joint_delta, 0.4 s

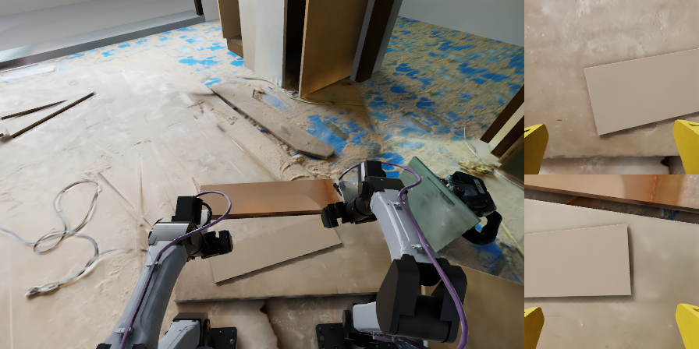R joints -10 80 66 -61 -14 -18, 290 -221 147, 29 19 -94, 20 -97 -13, 93. L joints -3 60 47 -58 5 -12, 217 185 141, 33 -10 -94, 11 -98 15, 93. Camera -111 19 812, 67 0 -74, -4 -100 -3

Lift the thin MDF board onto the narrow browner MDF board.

R508534463560460470500 L461478433571487429500
